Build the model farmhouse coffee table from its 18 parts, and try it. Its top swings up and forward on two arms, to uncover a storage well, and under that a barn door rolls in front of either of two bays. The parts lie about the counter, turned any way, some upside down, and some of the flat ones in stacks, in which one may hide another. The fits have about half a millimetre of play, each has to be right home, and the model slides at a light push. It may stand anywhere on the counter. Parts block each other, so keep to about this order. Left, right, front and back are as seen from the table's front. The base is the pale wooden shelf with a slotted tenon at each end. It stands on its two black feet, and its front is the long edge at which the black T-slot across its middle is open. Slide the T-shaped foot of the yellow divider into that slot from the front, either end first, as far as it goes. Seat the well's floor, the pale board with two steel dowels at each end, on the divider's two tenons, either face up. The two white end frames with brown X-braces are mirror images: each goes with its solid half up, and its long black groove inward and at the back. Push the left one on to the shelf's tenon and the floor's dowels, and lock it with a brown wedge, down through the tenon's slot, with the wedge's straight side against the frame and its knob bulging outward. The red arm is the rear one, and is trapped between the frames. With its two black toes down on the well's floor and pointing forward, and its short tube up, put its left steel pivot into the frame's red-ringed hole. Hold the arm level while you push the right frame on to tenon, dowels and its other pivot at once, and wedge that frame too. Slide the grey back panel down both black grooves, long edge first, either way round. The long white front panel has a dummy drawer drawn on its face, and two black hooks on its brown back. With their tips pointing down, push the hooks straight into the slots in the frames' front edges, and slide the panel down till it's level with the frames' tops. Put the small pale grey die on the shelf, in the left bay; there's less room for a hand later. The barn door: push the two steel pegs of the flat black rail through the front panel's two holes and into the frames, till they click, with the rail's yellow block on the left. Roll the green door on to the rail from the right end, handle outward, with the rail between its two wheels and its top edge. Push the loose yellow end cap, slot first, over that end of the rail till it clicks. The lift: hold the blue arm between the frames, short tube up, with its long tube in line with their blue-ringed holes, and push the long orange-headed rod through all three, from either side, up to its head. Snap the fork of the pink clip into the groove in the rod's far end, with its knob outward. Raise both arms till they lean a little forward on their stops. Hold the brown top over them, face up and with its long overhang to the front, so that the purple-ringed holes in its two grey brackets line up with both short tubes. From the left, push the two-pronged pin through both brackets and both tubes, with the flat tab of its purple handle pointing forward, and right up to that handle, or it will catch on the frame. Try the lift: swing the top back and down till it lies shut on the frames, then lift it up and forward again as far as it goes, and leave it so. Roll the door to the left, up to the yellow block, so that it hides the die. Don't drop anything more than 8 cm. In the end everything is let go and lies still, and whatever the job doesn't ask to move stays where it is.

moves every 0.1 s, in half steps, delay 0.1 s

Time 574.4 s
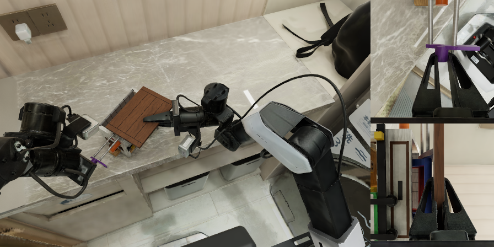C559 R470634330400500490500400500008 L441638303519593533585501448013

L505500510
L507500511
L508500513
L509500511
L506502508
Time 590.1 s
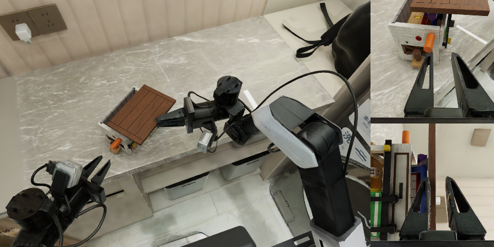C559 R479633328403499475502400499019 L448636305537525589592502461023

R503516511497504497500 L507504492497504497500
R503514511497504497500 L507506492497504497500
R503514511495506496500 L508506490497504497500
R503514511495506496500 L508504490497504497500
R503514511497504497500 L508506490496504499500
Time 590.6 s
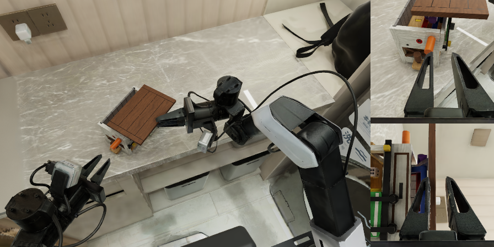C559 R479633328403499475502400499019 L448635305537524590592503461023

R503512511 L508508490494504498500
R502514513497506497500 L508506490495504496500
R502514513497506497500 L507506492497504497500
R503514511495504496500 L507506492497504497500
R503514511495504496500 L507506492497504497500
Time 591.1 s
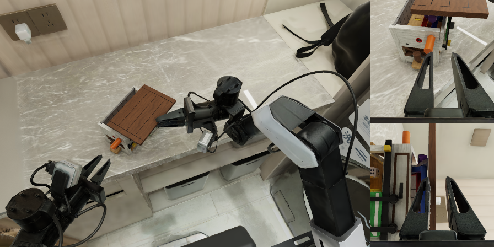C559 R479633328403499475502400499019 L448636305537524590592502461023

R503514511497506497500 L507506492497504497500
R502514513497506497500 L506506489496504499500
R503514511497504497500 L506508489494504498500
R503514511497504497500 L508508490495504496500
R502514513495506496500 L507506492497504497500
